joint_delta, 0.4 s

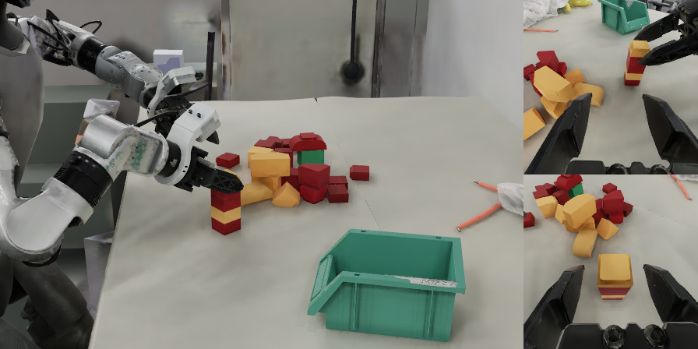R joints -38 -32 19 -30 60 62 -22, 313 -18 81, 68 52 -52, 60 -80 -1, 60. L joints -20 79 -28 -23 -63 6 -15, 282 100 97, 56 -74 -37, -79 -61 2, 52. Camera 307 -1015 516, 6 92 -39, 100 -6 0

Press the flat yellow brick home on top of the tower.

R528471427428586547464501 L500500500500500500500501
